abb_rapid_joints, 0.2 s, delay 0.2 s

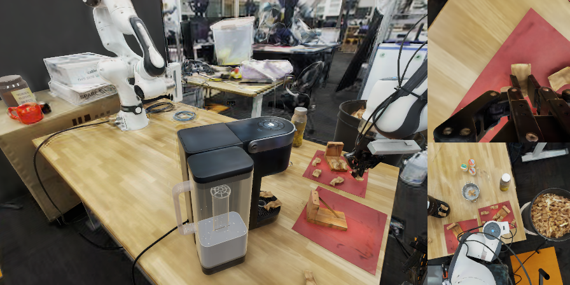R joints -32 26 7 -139 -11 165 20, 434 -190 41, -1 0 -100, 60 80 0, 16. Camera 264 598 542, 69 -52 -50, -61 -79 -2
MoveAbsJ [-32.1,26.0,6.7,-139.5,-10.9,165.1,20.1], vmax, fine, tool0;
g_MoveTo 15.6;

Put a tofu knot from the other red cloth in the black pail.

MoveAbsJ [-40.1,9.1,9.7,-137.1,-1.5,147.5,12.6], vmax, fine, tool0;
g_MoveTo 0.4;
